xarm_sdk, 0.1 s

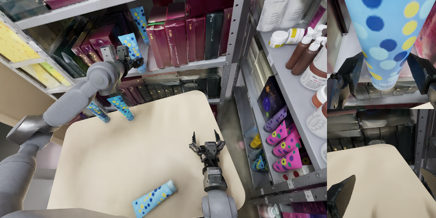R 424 -209 88, 95 14 -26, 15 -99 1, 88. L 709 115 288, 87 1 -49, 1 -100 1, 57. Camera 148 -206 728, 51 27 -82, 14 -96 -23
right.set_servo_cartesian([423.6, -208.8, 88.4, 177.4, -74.7, 11.3])
right.set_gripper_position(850)
left.set_servo_cartesian([709.0, 114.5, 288.5, 178.3, -60.6, 2.3])
left.set_gripper_position(548)

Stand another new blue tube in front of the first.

left.set_servo_cartesian([744.6, 121.6, 289.9, 179.1, -60.8, 2.2])
left.set_gripper_position(152)
